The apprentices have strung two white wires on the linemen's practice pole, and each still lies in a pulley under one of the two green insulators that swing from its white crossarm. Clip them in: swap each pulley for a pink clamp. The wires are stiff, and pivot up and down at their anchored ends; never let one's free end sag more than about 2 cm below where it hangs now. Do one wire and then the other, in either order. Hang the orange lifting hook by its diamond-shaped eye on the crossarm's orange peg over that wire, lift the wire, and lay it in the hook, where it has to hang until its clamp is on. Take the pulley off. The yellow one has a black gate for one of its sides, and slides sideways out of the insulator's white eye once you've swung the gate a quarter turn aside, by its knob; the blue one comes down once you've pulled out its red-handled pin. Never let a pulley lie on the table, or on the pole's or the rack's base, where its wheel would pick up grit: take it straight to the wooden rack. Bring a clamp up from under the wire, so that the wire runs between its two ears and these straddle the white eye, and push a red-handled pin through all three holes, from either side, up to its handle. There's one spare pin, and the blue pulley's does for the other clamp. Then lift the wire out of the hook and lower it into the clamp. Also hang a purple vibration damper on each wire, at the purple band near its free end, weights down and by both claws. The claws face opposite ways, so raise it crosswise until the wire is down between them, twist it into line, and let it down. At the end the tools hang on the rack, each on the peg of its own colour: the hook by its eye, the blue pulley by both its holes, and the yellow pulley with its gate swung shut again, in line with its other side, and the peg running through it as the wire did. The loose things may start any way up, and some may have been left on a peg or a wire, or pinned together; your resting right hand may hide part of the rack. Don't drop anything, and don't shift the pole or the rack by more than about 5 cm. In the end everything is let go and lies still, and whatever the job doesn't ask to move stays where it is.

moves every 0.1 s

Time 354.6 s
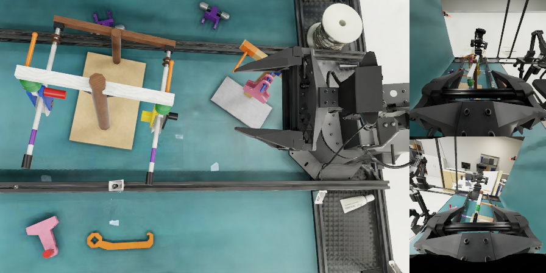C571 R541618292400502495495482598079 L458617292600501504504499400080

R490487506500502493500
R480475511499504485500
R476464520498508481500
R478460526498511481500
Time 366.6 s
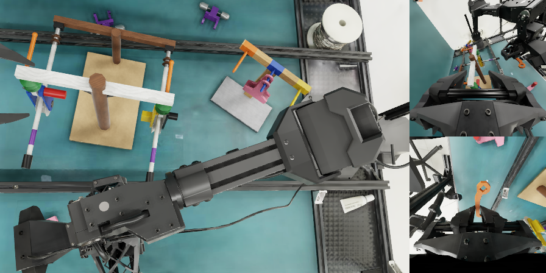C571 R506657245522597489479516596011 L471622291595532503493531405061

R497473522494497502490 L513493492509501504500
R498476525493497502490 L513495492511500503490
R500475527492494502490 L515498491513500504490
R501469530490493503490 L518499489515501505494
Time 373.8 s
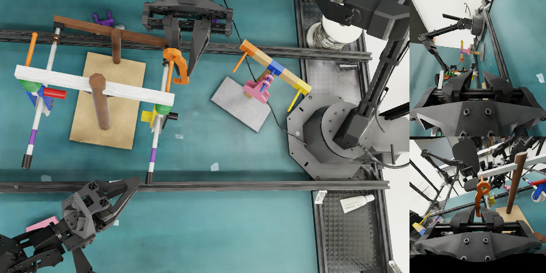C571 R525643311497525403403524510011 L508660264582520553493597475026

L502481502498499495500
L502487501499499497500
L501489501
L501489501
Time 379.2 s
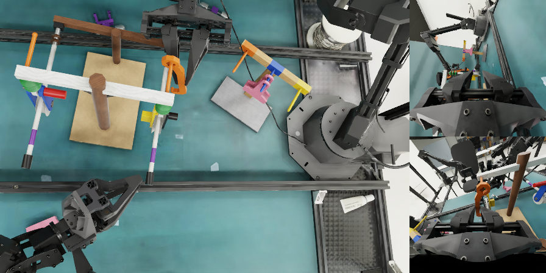C571 R524643307495525403404524511011 L509657265582518554496596474026

R501500495
hold
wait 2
R500502500501500504490 L506501503
R498504500501500508490 L513501507500501499500
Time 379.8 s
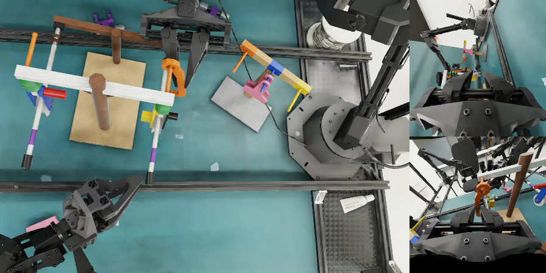C571 R524644306495525403403521511011 L510656265583518554496596473026

R498503500501500506490 L518503510
L519507511501502499500
R501500501500501500514 L513509507
R501500501500500500514 L506509503
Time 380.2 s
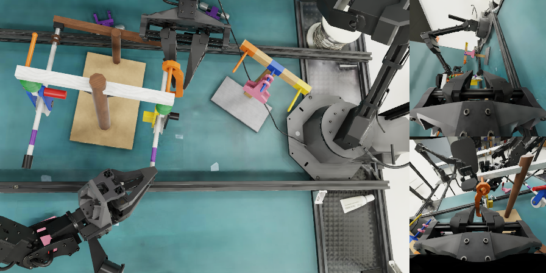C571 R524644306494526404402517511017 L515655268584516552498596473026

R501500501500500500511 L502508499
L501508498
L500508499
L500508499
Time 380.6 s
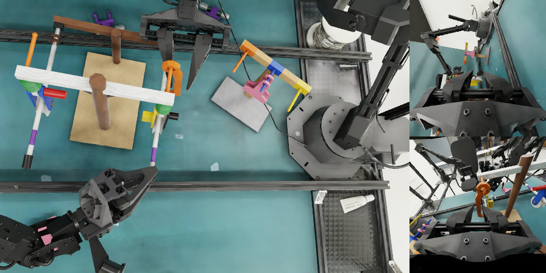C571 R524645306494526404402517511023 L515655268584516552499596473026

L500508499
L501508499
L500508499
R501497509 L500503499
R501494518 L500498499
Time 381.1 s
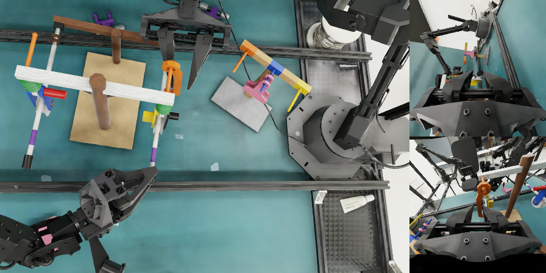C571 R524644306495526404402517510023 L515656268584516552498596474026

R500493525 L500494499
R499495528 L500488500
R499500520 L500481500
R499503510 L500477501
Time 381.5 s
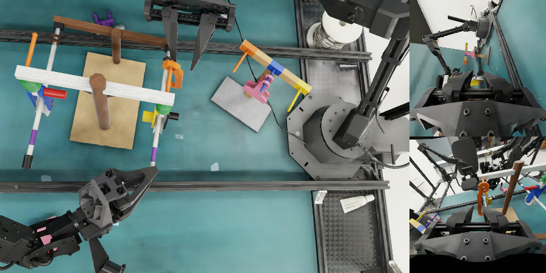C571 R525641313494526404402515511023 L515654268584517552496597475026

R498504504 L500476502
R498505503 L501477502
R498505503 L501476502
R498505502 L501476502
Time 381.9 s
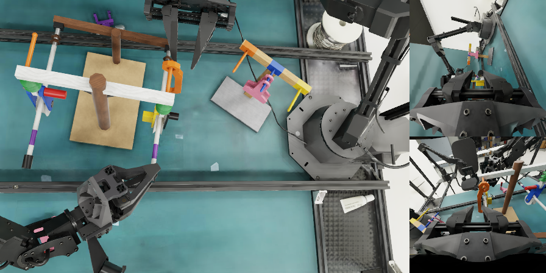C571 R525641314494526404402515510023 L515647269584517552496597475026

R498504502 L501483503
R498504502 L501489502
R497505502 L500493501
R497505502 L500494501
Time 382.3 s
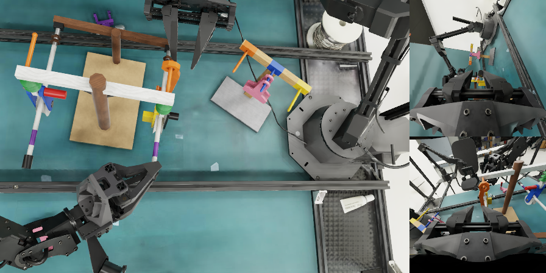C571 R525641314494526404402515510023 L515645269584517552497597474026

R498504502 L500495501
R498504502 L500495501
R497505502 L500500500
R497505502 L500504499
R497505502 L500508498
R498504502 L500511498
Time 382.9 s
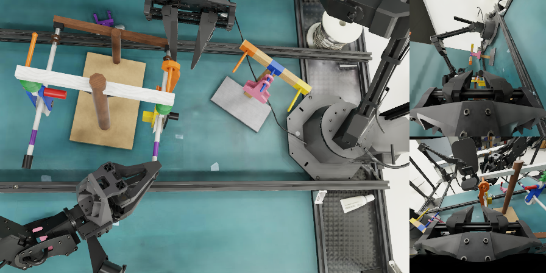C571 R525641314494526404402515510023 L516645269584516552498596473026

R498504502 L500513497
R498505502 L499514497
R498505502 L499516497
R498505502 L499514497
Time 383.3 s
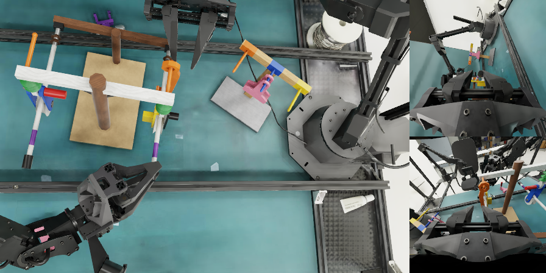C571 R525641314494526404402515510023 L516646269584516552499596473026

R498504502 L499515497
R498504502 L498516497
R498504502 L498515497
R498502501 L498513497502500503500
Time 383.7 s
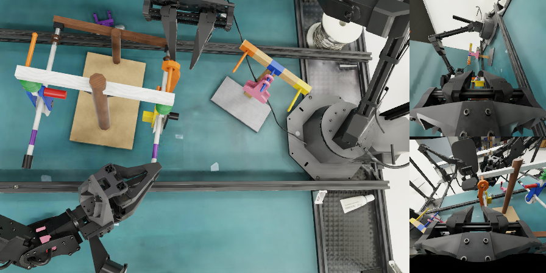C571 R525642314494526404402516511023 L516648269584516553499596473026

L498511497502500502500
L497511496502501502500
L498509497
L498510496
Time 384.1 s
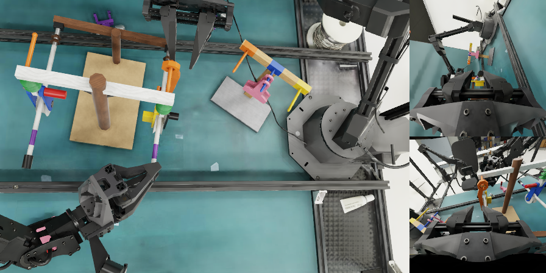C571 R524642314494526404402517511023 L516648269584515553499596473026

L498510497
L498510497
L498510497
L498510497
L498510497
L498509497
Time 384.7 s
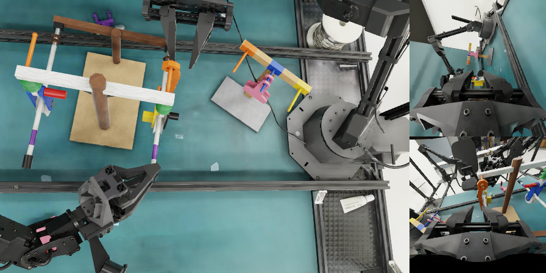C571 R524642314494526404402517511023 L516650269584516553498597474026

L498506498
L498504499
L499502500
hold
L500502500
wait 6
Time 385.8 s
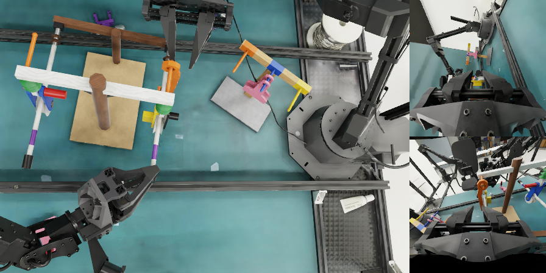C571 R524642314494526404402517511023 L515651268584516552498597474026

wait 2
R513498495504505495500 L490497493
R526497490507510489500 L479495486
R534496484511513487500 L475497497502496501507
R534497479513513486500 L477496511504492502507
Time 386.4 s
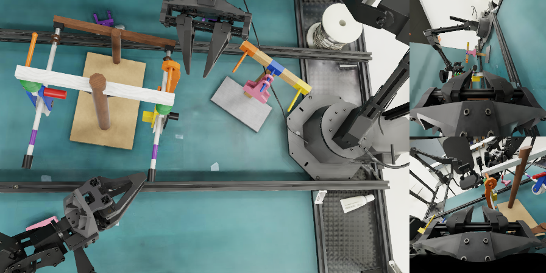C571 R532642310487535407407528523023 L509652266582516554496597477030

R529502474513512487500 L481500530506488503523
R524505470513511488500 L484502541508485503520
R516506475510507492500 L489502535506488502511
R511507471511507493500 L491506537506488503500
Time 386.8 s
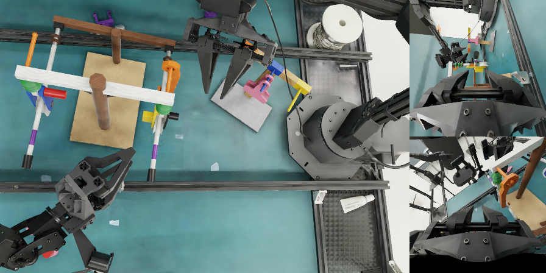C571 R539643301481550415416536540023 L505653276574514566497599483051

R510510467512509491500 L490511539507488505500
R508509472510507494500 L492510532506490504500
R504511470510507496500 L500507527504494503500
R501513467512510496500 L508505522502498502500
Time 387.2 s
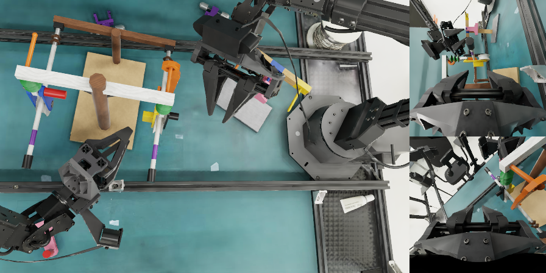C571 R540645292476562425424537554023 L504655285567512573495599489051

R501511471511508497500 L510504518
R497513471512508499505 L507501512
R493517472514512500505 L504499506
R490518477517513502500 L503498502
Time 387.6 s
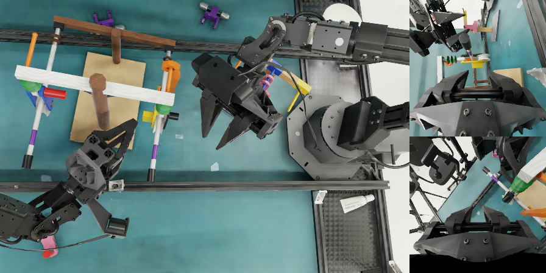C571 R538649281469573439434529569027 L506656288567512574494599489051

R489517484518512503500 L503498501
R489515501519513504500 L502499502
R490513511519513505500 L502499502
R491509520519512505500 L502499502
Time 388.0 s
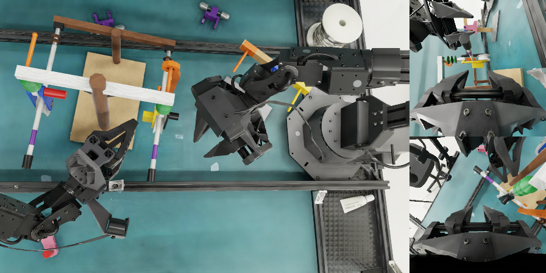C571 R535654281458583463446510584027 L506656288567512574494599489051

R493507526519512505500 L502499502
R494503530519512506500 L502499502
R495500532520512506500 L502499502
R497497531520512506500 L502499502
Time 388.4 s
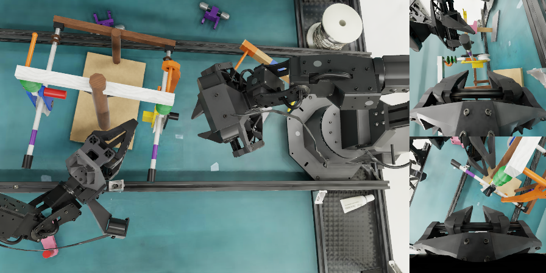C571 R533654292449586490463489592027 L506656288567512574494599489051

R499495531520511506500 L502499502
R499494527520510504500 L502499502
R499494523521510503500 L502499502
R498495514522509502500 L501499502
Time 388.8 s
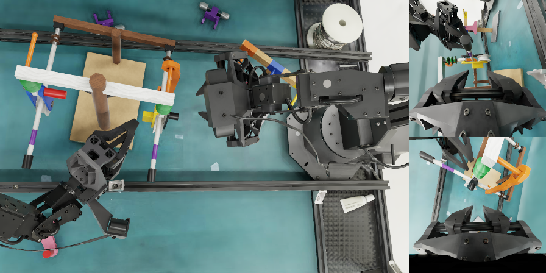C571 R534652301447583517480468593027 L506656288567512574494599489051

R496495507523508501500 L501499503
R493495497523507502500 L501499502
R489494489524506503500
R487491479524504506500
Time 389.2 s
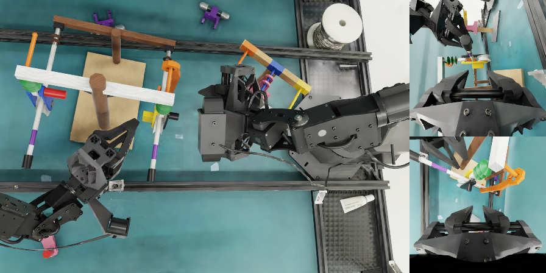C571 R534651300450575544492446584027 L506656288567512574494599489051

R486488473524503508500
R488491479516500506500
R490491481513499507500
R491491483511500508500
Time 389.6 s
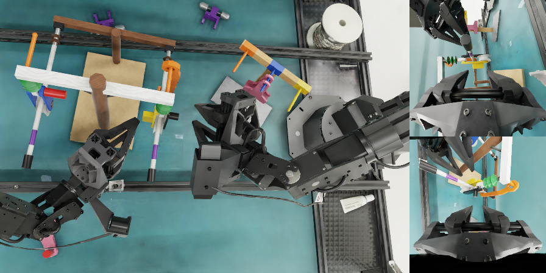C571 R531648294448562558499431573028 L506656289566512574494599489051

R492490480511499508500
R492491480510498507500
R493493485507498506500
R491497493505498504500
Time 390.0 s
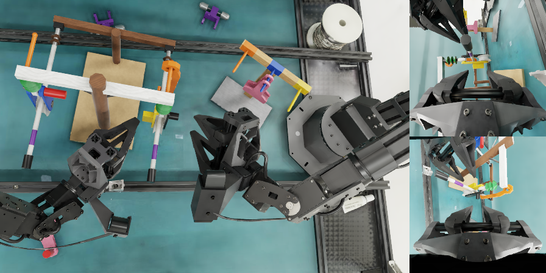C571 R530646289444553563504425566028 L506656289566512574494599489051

R489500498504498503500
R488501501503498503500
R488502502502499503500
R488502503502499503500
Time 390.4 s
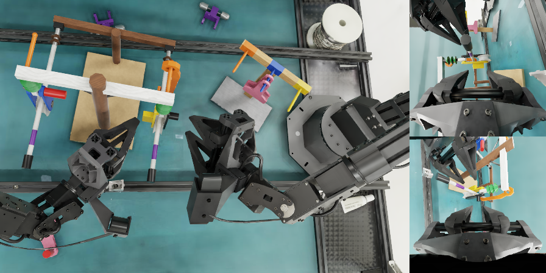C571 R528647289443552564504424565028 L506656289566512574494599489051

R489502503503499502500
R491500502502499502500
R494499500
R494498500
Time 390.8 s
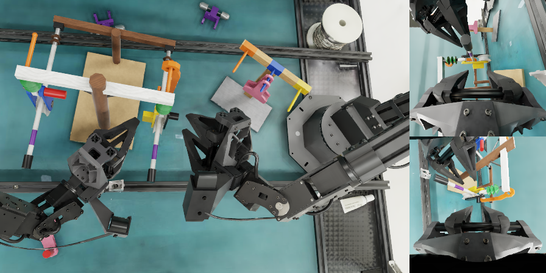C571 R527648290443551564505424565028 L506656289566512574494599489051

R494498499
R494498499
R495499499
R495498499
R495498499
R495498499
R495498499
R495498499
R496499499
R497499500
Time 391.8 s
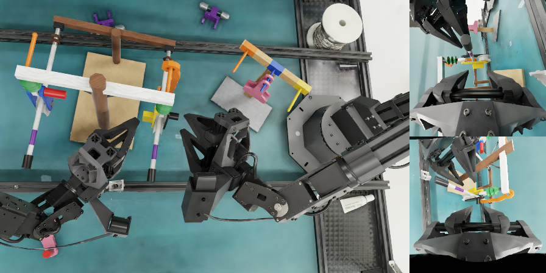C571 R526647289442550564505423564028 L506656289566512574494599489051

R498499500
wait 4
R494504506 L504501504502500498500
R490507511500501500500 L507503509503499497500
R489508513 L508503511504499497500
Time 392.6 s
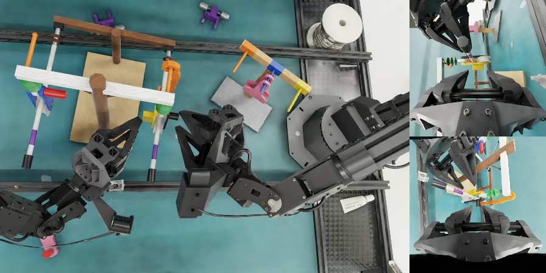C571 R524649292442549564505423564028 L508657290567509574495600492051

R493506509 L506502510503499498500
R494504506 L506502508
R495504505 L506502507501500498500
R495505506 L506502507
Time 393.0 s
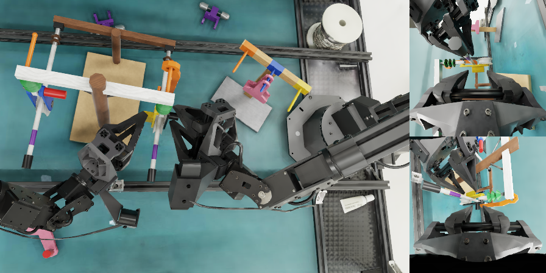C571 R522650294442549565506423564028 L510657293566506575497600494051

R496504505 L504502507501500499500
R498502503 L505502506
R499501501 L505501507
L505502507
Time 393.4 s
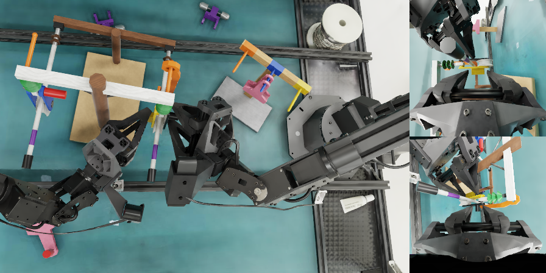C571 R521651295442549565506423564028 L512657295566505575497600495051

L503501505
L502501503
L501502501
hold
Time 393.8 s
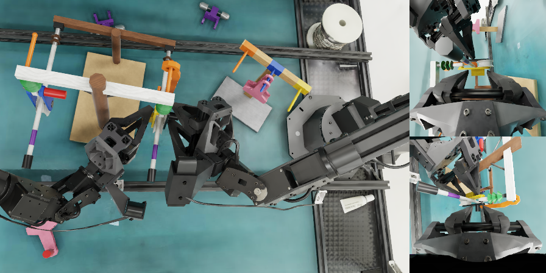C571 R521651295442549565506423564028 L512657295566505575497600495051

R500500500500501501480 L500501501500500499472
R500500500500501501480 L500500500500500499472
R501501500500500500489 L500501501500500500484
L500501501500500500489
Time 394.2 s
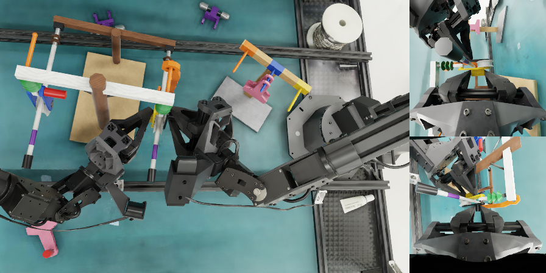C571 R521651295442549565507423564011 L512657295567505574498600495036

L500501501500500500489
L500501501500500500489
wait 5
R500501494
R499502488
R499505481
R498507477
R498511474 L499500502
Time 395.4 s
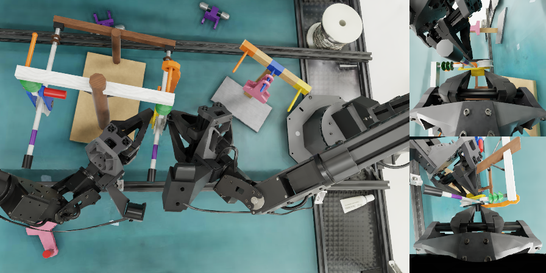C571 R521651293443548567509422562011 L513657295567505574498600496035

R497514472498498499500 L499501502
R498519474498498499500 L499501502
R499520479 L499501502
R500514487
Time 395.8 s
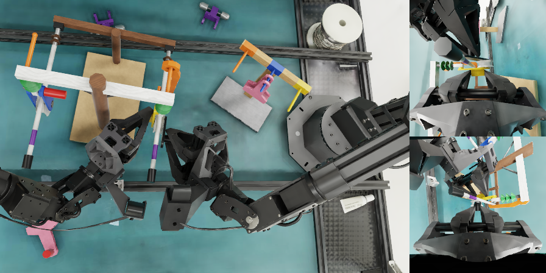C571 R520656286442549566507423563010 L512657295567505574498600496035

R500512489
R500512491
R500513490
R500509492
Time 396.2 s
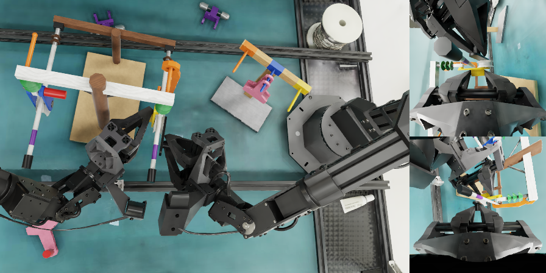C571 R520659285442549566507423563010 L512657295567505574498600496035

R500509493
R500510494
R500511494
R500511495
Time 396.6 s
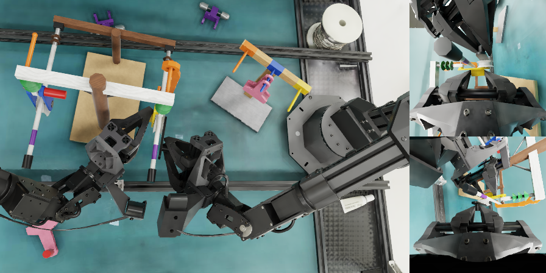C571 R520662284443549566508423564010 L512657295567505574498600496035

R500510495
R501507495
R501504496
R501503496
